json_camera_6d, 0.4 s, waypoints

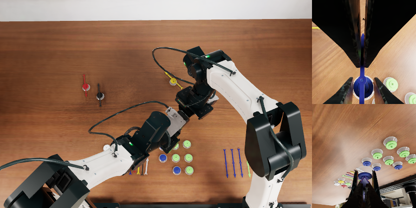R 89 44 832, -31 61 73, 65 70 -31, 3. L 65 76 851, 58 -20 79, 65 70 -30, 24. Camera 897, -1 -38 -92
{"right": {"position": [0.089, 0.044, 0.832], "rotation": [0.697, -0.376, 0.611, 0.647, 0.696, -0.311], "gripper": 0.003}, "left": {"position": [0.065, 0.076, 0.851], "rotation": [0.496, -0.687, -0.531, 0.650, 0.699, -0.298], "gripper": 0.024}}

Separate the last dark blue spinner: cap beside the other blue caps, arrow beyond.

{"right": {"position": [0.130, 0.025, 0.842], "rotation": [0.669, -0.409, 0.621, 0.686, 0.662, -0.303], "gripper": 0.000}, "left": {"position": [0.051, 0.089, 0.844], "rotation": [0.513, -0.665, -0.543, 0.616, 0.726, -0.307], "gripper": 0.000}}
